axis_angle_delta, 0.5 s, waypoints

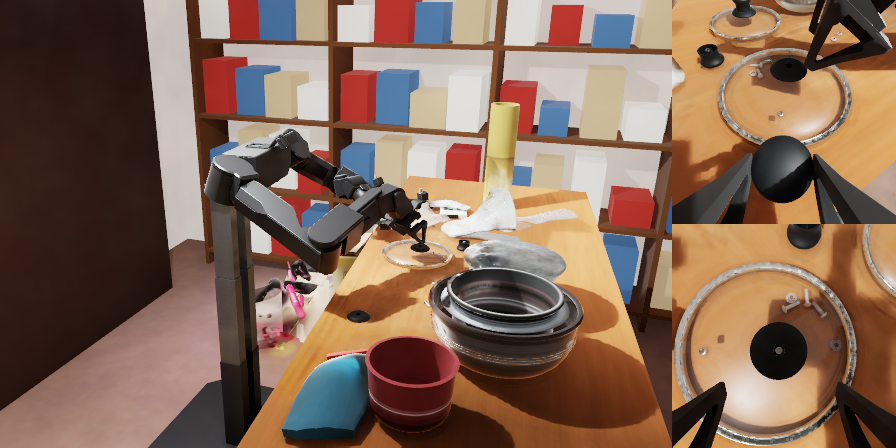R 603 35 81, 31 40 -86, 79 -61 0, 84. L 480 151 80, 75 -42 -52, -49 -87 1, 46. Base. Camera 948 -1691 758, -31 89 -34, 95 33 0

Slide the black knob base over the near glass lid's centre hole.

right position: 0.9 1.6 -1.3; rotation: -0.57 0.46 0.68 2.2; gripper: 8.5
left position: -0.3 0.0 0.6; rotation: -0.07 -0.86 -0.51 0.8; gripper: 3.9
base: 0.0 0.0 0.0
